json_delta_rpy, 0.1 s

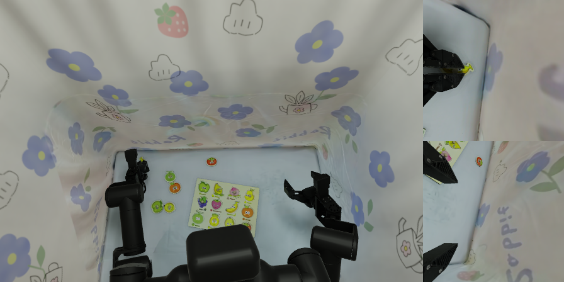R 373 -341 212, 79 20 -58, 23 -97 -1, 108. L 539 330 21, 64 5 -77, 8 -100 0, 11. Camera 58 5 1291, 41 -1 -91, -7 -100 -2

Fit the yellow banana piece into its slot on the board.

{"left": {"position": {"x": 0.5, "y": -0.4, "z": 4.7}, "grip": 0.00}}
